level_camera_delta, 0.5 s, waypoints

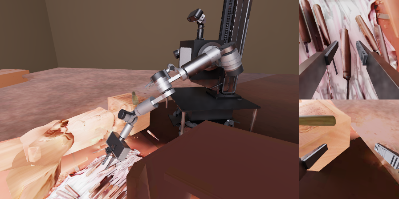R -31 408 1449, -78 62 -8, -10 0 99, 92. L -249 647 692, -52 82 -25, -59 -14 79, 34. Camera 702, 0 34 94, 100 0 0

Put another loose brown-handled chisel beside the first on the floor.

R500500500 L505534502500495493499
